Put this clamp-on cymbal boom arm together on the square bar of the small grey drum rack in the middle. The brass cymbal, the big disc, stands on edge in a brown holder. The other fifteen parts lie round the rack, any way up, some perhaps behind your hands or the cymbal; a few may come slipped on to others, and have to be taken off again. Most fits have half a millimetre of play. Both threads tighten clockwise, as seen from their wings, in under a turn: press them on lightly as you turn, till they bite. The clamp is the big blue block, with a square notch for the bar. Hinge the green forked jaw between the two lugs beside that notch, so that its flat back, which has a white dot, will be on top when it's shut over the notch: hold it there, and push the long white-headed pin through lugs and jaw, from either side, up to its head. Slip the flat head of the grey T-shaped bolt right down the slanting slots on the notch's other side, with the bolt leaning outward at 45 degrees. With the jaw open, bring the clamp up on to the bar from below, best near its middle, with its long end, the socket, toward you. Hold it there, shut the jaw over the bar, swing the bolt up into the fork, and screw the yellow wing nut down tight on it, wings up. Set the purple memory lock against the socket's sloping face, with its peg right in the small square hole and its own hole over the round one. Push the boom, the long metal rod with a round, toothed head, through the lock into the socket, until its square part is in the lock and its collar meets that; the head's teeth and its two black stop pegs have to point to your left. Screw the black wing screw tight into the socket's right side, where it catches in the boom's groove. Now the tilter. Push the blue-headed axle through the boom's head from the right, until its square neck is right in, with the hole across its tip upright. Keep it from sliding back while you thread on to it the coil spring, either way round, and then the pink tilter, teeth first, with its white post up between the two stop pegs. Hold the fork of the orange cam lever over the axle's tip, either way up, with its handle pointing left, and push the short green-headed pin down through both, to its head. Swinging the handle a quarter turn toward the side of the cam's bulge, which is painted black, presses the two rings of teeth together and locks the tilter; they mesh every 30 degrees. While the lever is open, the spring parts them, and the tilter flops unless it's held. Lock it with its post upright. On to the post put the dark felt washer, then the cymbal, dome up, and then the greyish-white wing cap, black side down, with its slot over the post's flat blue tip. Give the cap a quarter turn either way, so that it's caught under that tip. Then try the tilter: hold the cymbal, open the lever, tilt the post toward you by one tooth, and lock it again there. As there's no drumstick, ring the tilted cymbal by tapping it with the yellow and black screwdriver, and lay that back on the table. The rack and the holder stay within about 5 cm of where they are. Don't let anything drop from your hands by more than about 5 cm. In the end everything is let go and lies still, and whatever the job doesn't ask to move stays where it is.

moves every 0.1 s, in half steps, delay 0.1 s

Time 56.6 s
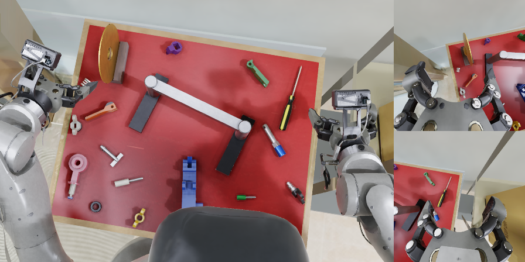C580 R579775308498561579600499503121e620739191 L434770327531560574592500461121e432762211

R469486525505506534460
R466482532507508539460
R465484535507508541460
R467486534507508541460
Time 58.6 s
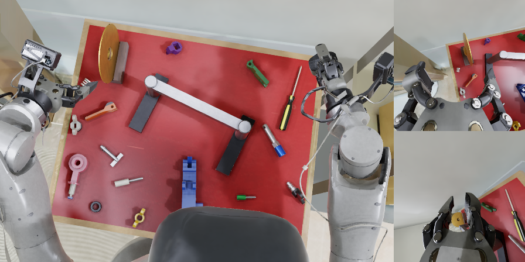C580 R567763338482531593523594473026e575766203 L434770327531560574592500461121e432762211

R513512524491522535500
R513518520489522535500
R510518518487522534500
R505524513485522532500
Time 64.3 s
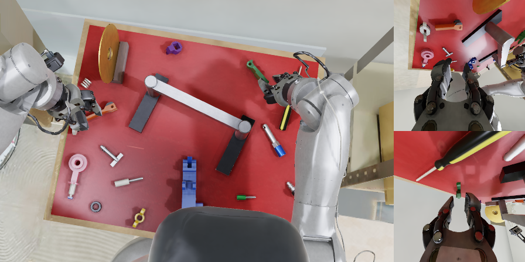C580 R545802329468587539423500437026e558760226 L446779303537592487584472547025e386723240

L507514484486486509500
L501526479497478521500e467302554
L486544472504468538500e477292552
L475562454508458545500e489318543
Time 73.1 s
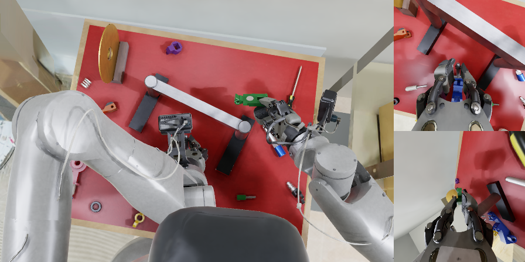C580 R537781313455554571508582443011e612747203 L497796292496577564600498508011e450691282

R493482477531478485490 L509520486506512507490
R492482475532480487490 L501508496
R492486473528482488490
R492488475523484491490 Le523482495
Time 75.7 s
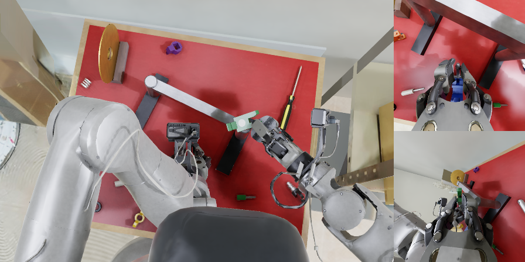C580 R531767298431515571541589521011e624733195 L498799290498574567600502501011e463688279

R490500475527478484490
R490502474527476482490 Le509492496
R490506475525476482490 Le509492496
R490508475524478480490
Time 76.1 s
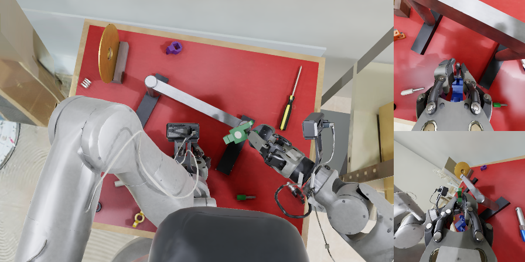C580 R528767292421511561545577545011e625732196 L498800290498574567600502502011e464688279

R490514475524476480490
R488514474522474479490
R489518478522476479490
R487516476522476481490
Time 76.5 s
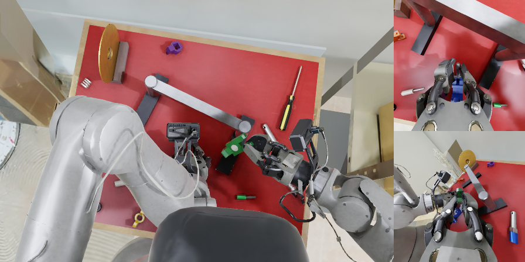C580 R526770286413514548546560566011e625731197 L498799290498574567600502501011e465688278

R486518474522476479490
R484516475522474479490
R484514475522474479490
R485516477522476479490
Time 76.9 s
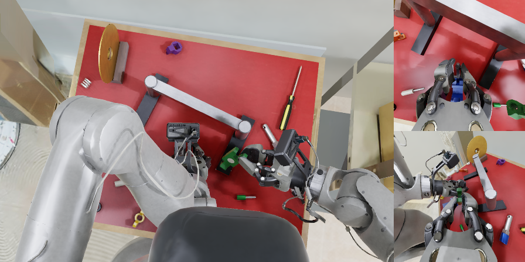C580 R523774280408522533540542582011e625731199 L498799290498574567600502501011e465688278

R482514475522474481490
R482512473522474481490
R482514475522474481490
R482512473520474481490
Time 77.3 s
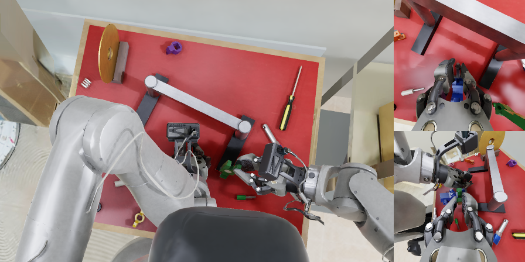C580 R521779274408533520528522593011e624732201 L498799290498574567600502501011e465688278

R482510475518476482490
R483508479517480486490
R486506485514484489490
R490500490509490494490
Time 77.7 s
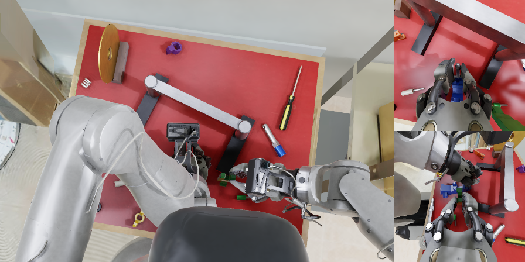C580 R519782269410543511515507599011e624733203 L498799290498574567600502501011e465688278

R490498494507492496490
R490502492507492494490
R490502490509490494490
R489502488509488494490
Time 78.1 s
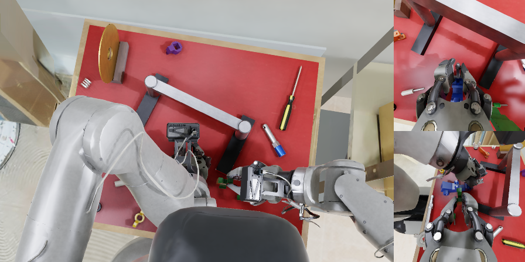C580 R518783267412547507509501600011e623733204 L498799290498574567600502501011e465688278

R490502490509490494490
R490500494507494494490
R493496497e502492510
R496496501e504492509
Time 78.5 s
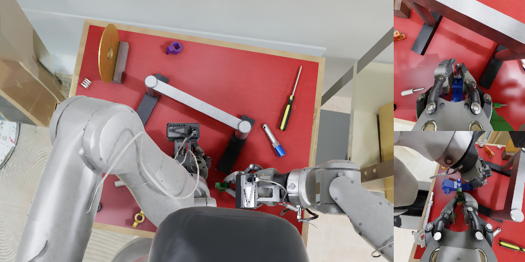C580 R516784265414551505503496600011e623733205 L498799290498574567600502501011e465688278

R498496502
R498496502
R498496502
hold
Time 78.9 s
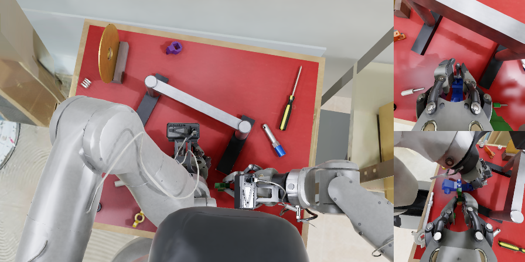C580 R516784265414551505503496600011e623732206 L498799290498574567600502501011e465688278

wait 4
L500502498
L498504498498502498490
L498508492
L497510488
L499512488
L499514488
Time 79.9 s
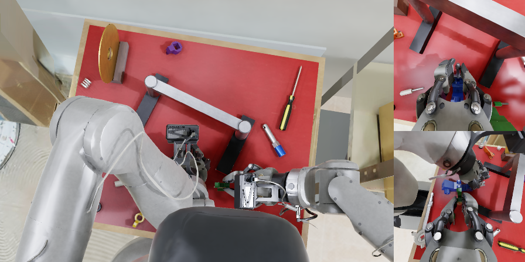C580 R516784265414551505503496600011e623732206 L498801289499575566600501500011e465688279

L498510492
L498510490
L500510490
L500510490
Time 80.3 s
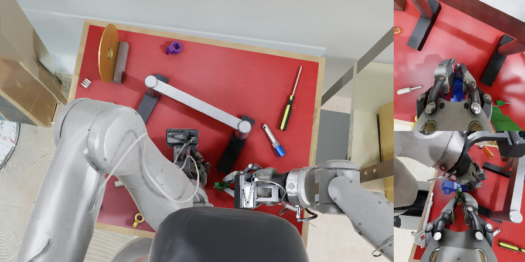C580 R516784265414550505503496600011e623732206 L498803287499575566600501500011e465691278

L499506496
hold
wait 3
L500500498500498500514
L500500498500498500512
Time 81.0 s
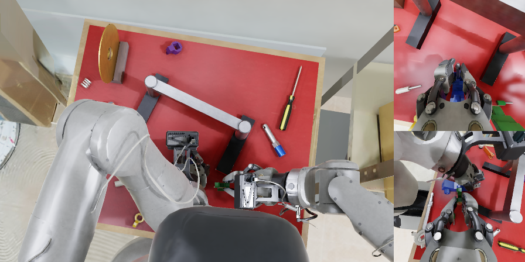C580 R516784265414550505503496600011e623732206 L498804286499575566600501501012e466692278

L502500498500500500510
hold
hold
hold
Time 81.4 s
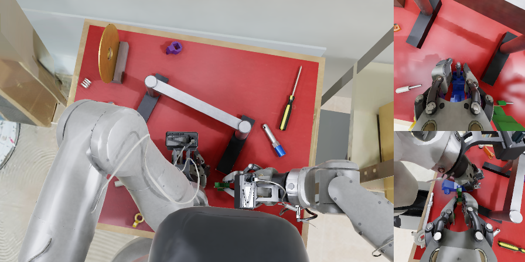C580 R516784265414550505503496600011e623732206 L498804286498575566600501501022e466691278

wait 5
L496478501497496497500
L490456500497490495500
L474462502494476491500
L465480498489468488500
L458488497487466487500e462474506
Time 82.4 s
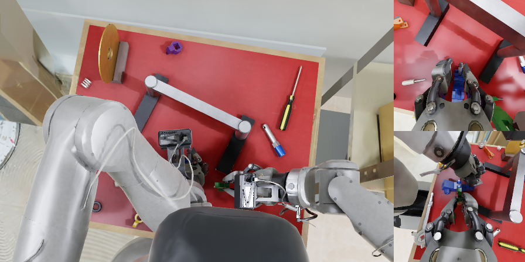C580 R516784265414550505503496600011e623732206 L495798285495577563599497512022e461687279

L460490497488464484500e462470506
Re504490507 L461490499489464486500
Re504488509 L460492497487464487500
L462492496488464484500
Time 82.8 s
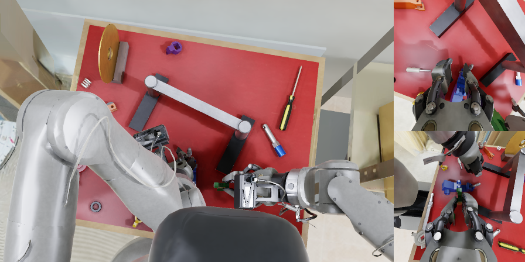C580 R516784265414550505503496600011e623732207 L487796284489583554592489537022e452683281

L462494494488464484500
L463496490486466485500e447484500
L463496490488466484500e444486498
L461496492489464486500
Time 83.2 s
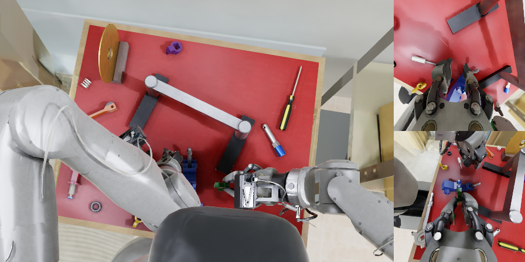C580 R516784265414550505503496600011e624731207 L481795283487589543578483560022e441681281

L461500488487464487500
L467500489486464485500
L466502485486464485500
R471500500500498502490e490508521 L468502487489466486500
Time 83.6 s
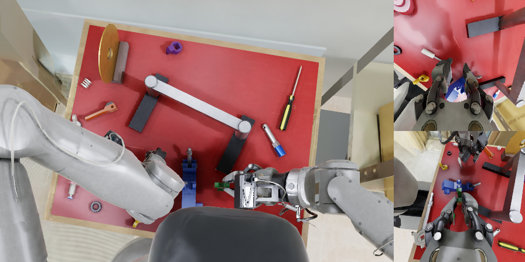C580 R516784265414550505503496600011e623731208 L473795280487594531559482579022e428681280

R441502501e477524534 L470504486489470488500
R438500499 L477504489492476492500
R436498498498498502490 L477506487492476490500
R430500499 L475506481489474488500e442514478
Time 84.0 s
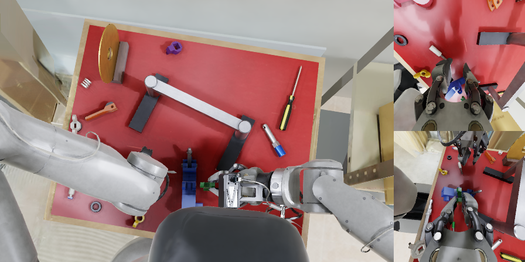C580 R507784265413550505503496600011e620735212 L469796278489597523541483590022e418681277

R436498498 L476506485492476492500
R467498499 L478508482492474490500
R490500502 L475510479489468486500
L468512474486464485500
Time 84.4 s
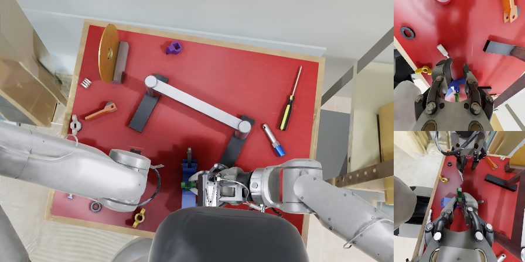C580 R498784265413549504502496600011e615739216 L464797276493599516523486596022e408683273

L468512474486464485500
L468512474487466487500
L472512477489470488500
L480510482492476490500e457516463
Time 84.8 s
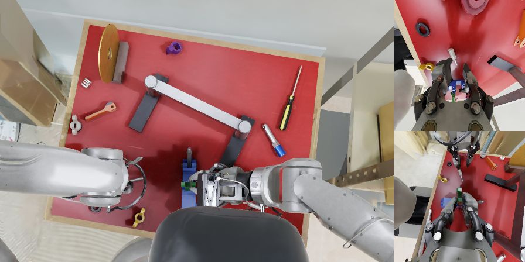C580 R498784265413549504502496600011e615739216 L458799272501600506498494600022e397686265

L487510487492484494500e470516474
L494512491495488495500
L495512495497490497500
L492512494497490497500
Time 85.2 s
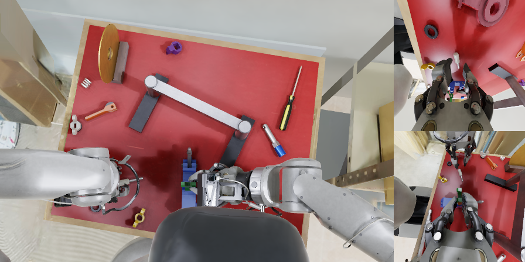C580 R498784266413549504502496600011e615739216 L456802269505600503488498599022e392688261

L490512494497492497500
L490514492495492497500
L493510495497494497500
L495506497
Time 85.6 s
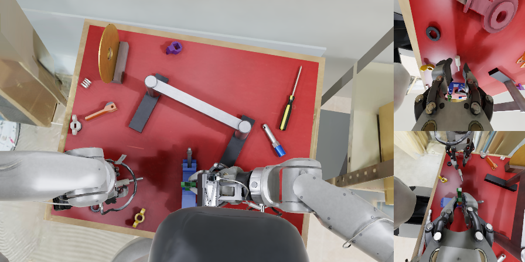C580 R498784265413549504502496600011e615739216 L455804268507600501483500599022e390689259

L497502497
hold
hold
L498510498498496500500
L499522496
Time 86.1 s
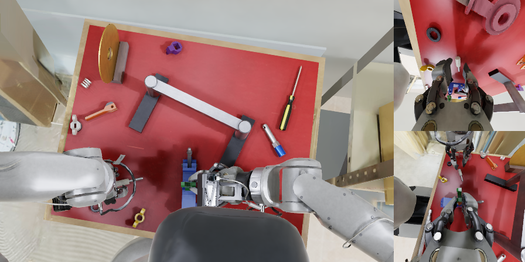C580 R498784265413549504502496600011e615739216 L455804268508600501482500598022e390690259

L500516498
L502514498
L502514502
L502516500500498500500
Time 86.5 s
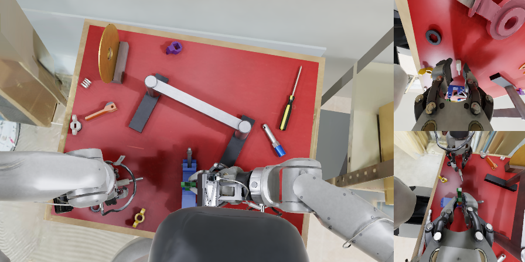C580 R498784265413549504502496600011e615739216 L455808268508600500480501598022e391691260

L500516502
L500516500
L500514502
L502510500
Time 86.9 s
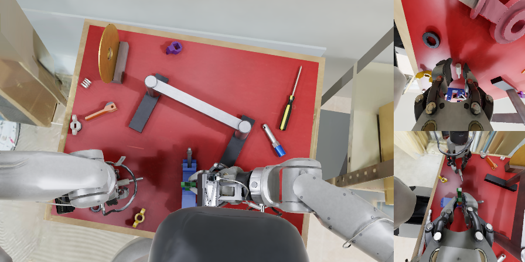C580 R498784265413549504502496600011e615739216 L455811268507600500479501598022e392693261

L502506502
hold
hold
hold
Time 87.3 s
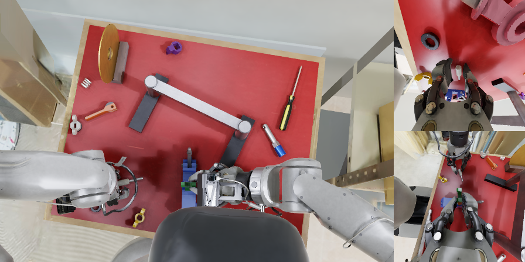C580 R498784265413549504502496600011e615739216 L455812268507600500479501598022e393694262

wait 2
L500500500500500500478
L500500500500500500478
L500500500500500500488
L500500500500500500489
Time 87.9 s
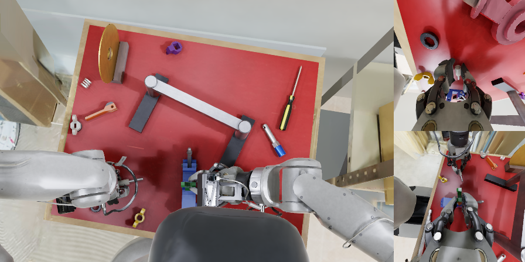C580 R498784265413549504502496600011e615739216 L455812268507600501479501598012e393693262

L500500500500500500489
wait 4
L512478499500504498490
L524456499502508498490
L549460499503518493490
L561478497502522491490
L559488497500520492490
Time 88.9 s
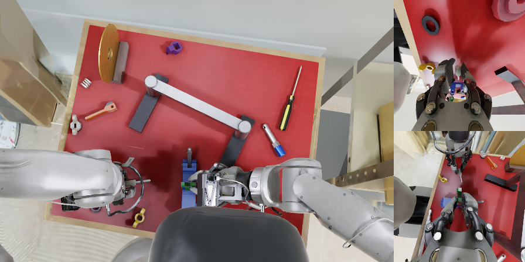C580 R498784265413549504502496600011e615739216 L461806267510599501488501599012e394692263

L544492496501516494490e515512511
L534496498501510496490e510514508
L528498496500506498490
L524498499500506498490
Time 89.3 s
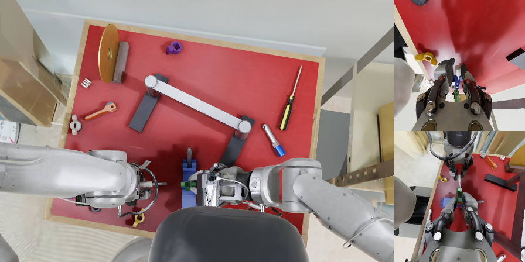C580 R498784265413549504502496600011e615739216 L470805267515599500498500600012e398693266

L518498500
L516498498
L516498498500502500490
L514500499500504498490
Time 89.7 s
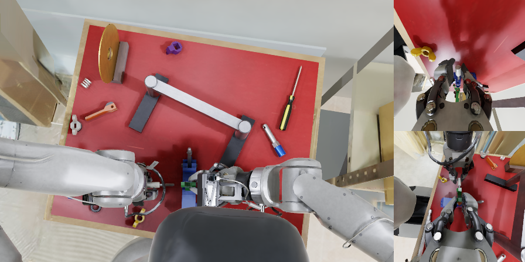C580 R498784265413549504502496600011e615739216 L474804267515599500500500600012e401694268

L512500499
L510500500
L506498499
hold
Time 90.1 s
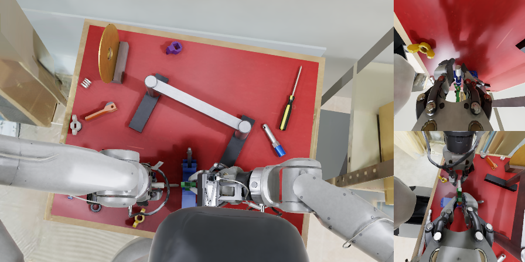C580 R498784265413549504502496600011e615739216 L476804267516599499502501600012e402694269

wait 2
R502504498
R502506498
R502512498
R500516498
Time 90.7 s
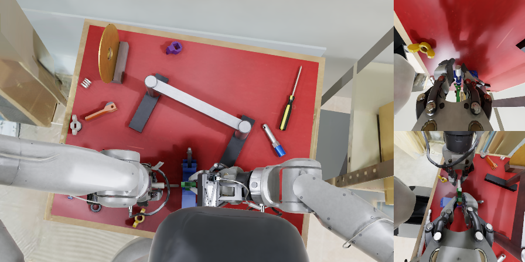C580 R498785266413549504502496600011e615740216 L476804266516599499502501600012e402694269

R500516498
R500516498
R500510498
R499512496
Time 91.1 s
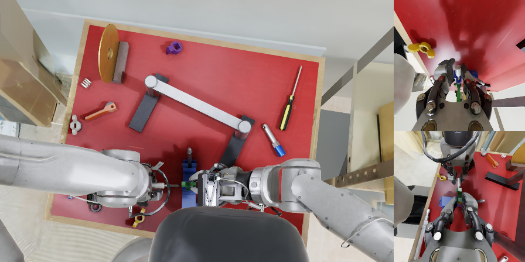C580 R498787266413549504502496600011e614740216 L476804266516599499502501600012e402694269

R499514496
R499510496
R500504498
hold
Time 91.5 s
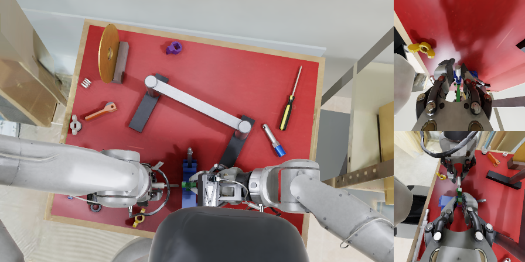C580 R498789266413550504502496600011e614741216 L476804266516599499501501600012e402694269

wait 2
R500502498 L504500501502502498490
R500504498498498500490 L506502501503504495490
R500504498 L510502500
L511502495
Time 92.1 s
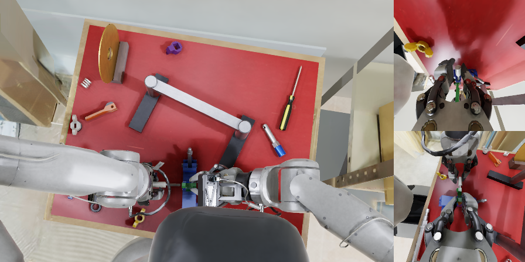C580 R498790265413550503502497600011e614741216 L477804267518598500503499600012e402694269

L518502496
L520502500
L518502500
L520500500
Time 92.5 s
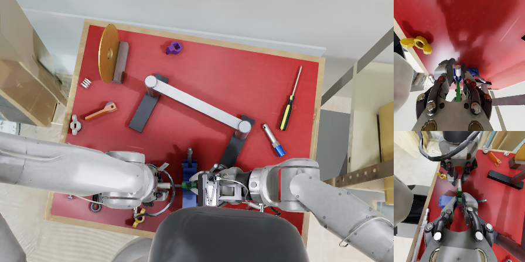C580 R498790265413549503502497600011e614741216 L480804266518598500503499600012e404695271

L520500500
L520500500
L518500500e507516503
L518500500e504518501
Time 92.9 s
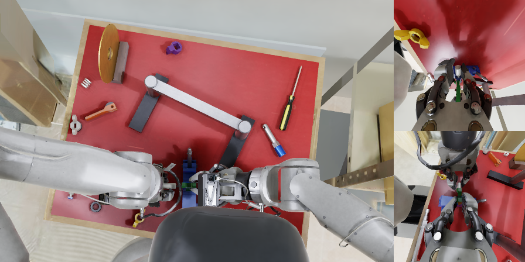C580 R498790265413549503502497600011e614741216 L483804266518598500503499600012e407696272

L516500500
L515500501
L516500500
L515500501
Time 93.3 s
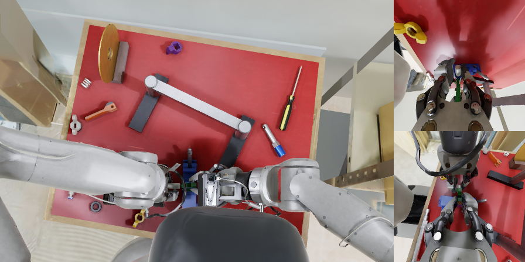C580 R498790265413549503502497600011e614741216 L486804266518598500503499600012e408698273

L508500500
L504500501
L504500501
L504500501
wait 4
L502500500500500500514
L502500500500500500512
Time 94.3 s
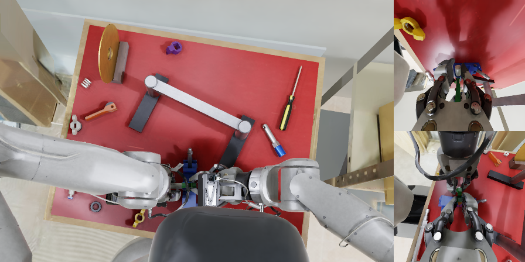C580 R498790265413549503502497600011e614741216 L487804266518598500503499600013e409699273

L502500500500500500510
hold
L498502498
L496502499
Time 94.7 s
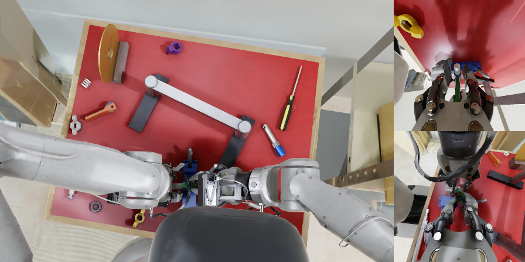C580 R498790265413549503502497600011e614741216 L488804267518598500503499600023e409699273

L495502497
L495502497
L498502498
L498502498
L495502497
L497500497
L497500497
L497502497
L496502499
L496502499
L498500498
L498500498
L496502499
L496502499
L475492497500500500539
L454482496500502500539
L446482477501516506526
L450486460503528512508
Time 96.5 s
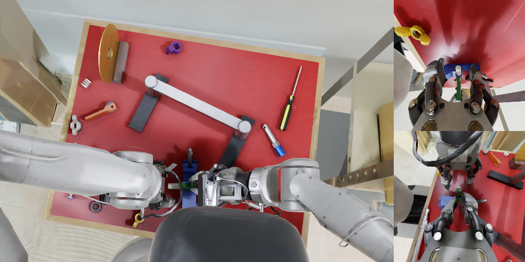C580 R498790265413549503502497600011e614741216 L483802266518598500506499600058e405697271

R501500494512500499490 L456490448501534514500
R502502489522500499490 L460492451501534514500e493496497
R501502487515500501490 L475496471502522508500e495502497
R502502489512500499490 L481498471501516506500
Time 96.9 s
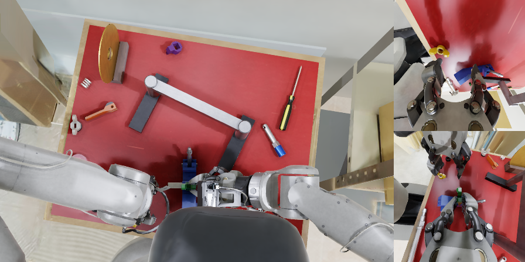C580 R498790264413549507501488599011e615741214 L475800257509600499528499596062e404694270

R502502491516500498490 L477498470502520508500
R502502489516500500490 L478496468500522508500
R502502491510500500490 L483498477499514506500
R503502495 L486504483501510506500
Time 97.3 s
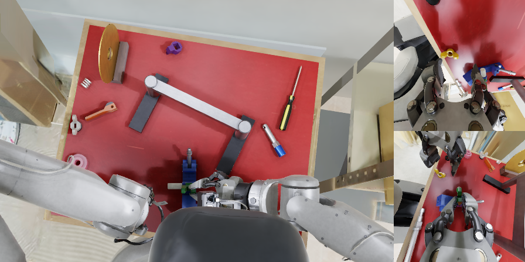C580 R498790263413548512501477597011e616740212 L472799252505600499539499592062e404693271

L489508486501510504500
L490508484499510504500
L488508484499508504500
L489508486501508504500
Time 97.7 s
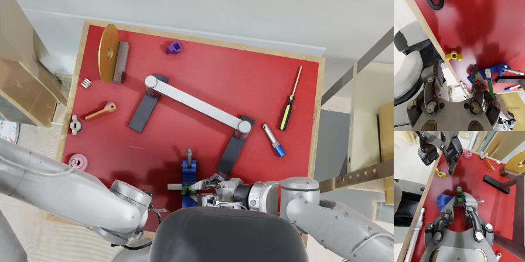C580 R498790263413548513501477597011e616740211 L470800250502600499545500589062e406693272

L489510486501508504500
L491506488498506502500
L494504491e495508497
L497502497
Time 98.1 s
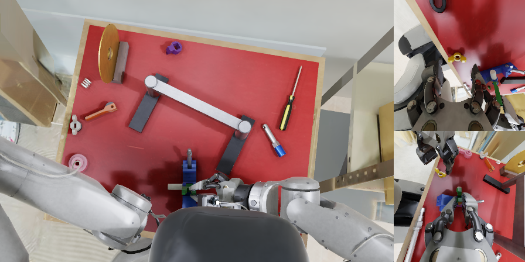C580 R498790263413548513501477597011e616740211 L469802248501600499549500587062e407694272

L496500499
L496500501
L496500499
hold
